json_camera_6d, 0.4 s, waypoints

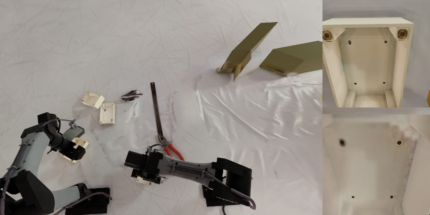R -70 304 784, -22 54 82, 96 28 7, 67. L -416 194 824, 3 44 90, 89 40 -23, 93. Camera 886, 0 -39 -92
{"right": {"position": [-0.070, 0.304, 0.784], "rotation": [0.191, -0.796, 0.575, 0.957, 0.280, 0.070], "gripper": 0.067}, "left": {"position": [-0.416, 0.194, 0.824], "rotation": [0.463, -0.803, 0.375, 0.886, 0.402, -0.231], "gripper": 0.093}}

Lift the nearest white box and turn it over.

{"right": {"position": [-0.079, 0.276, 0.760], "rotation": [0.024, -0.795, 0.606, 0.888, 0.296, 0.353], "gripper": 0.047}, "left": {"position": [-0.389, 0.149, 0.782], "rotation": [0.548, -0.824, 0.144, 0.794, 0.458, -0.399], "gripper": 0.094}}
